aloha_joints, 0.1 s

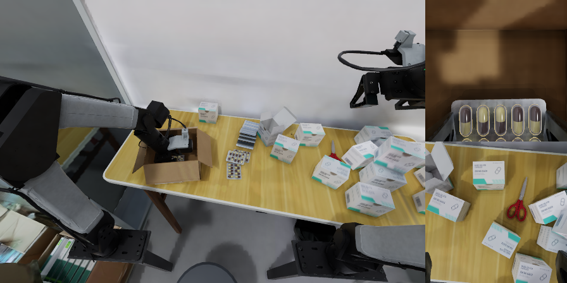R joints -14 77 97 -84 -6 -10, 275 -358 308, 45 -1 -89, -3 -100 -1, 98. L joints -16 97 53 -38 23 64, 275 162 34, 2 -41 -91, -99 -14 4, 69. Camera -75 -2 570, 64 6 -76, 6 -100 -3
[-0.287, 1.701, 0.932, -0.655, 0.397, 1.113, 0.70, -0.244, 1.347, 1.695, -1.458, -0.103, -0.179, 1.00]

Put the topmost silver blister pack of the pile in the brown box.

[-0.295, 1.716, 0.921, -0.599, 0.393, 1.105, 0.63, -0.244, 1.347, 1.695, -1.458, -0.103, -0.179, 1.00]
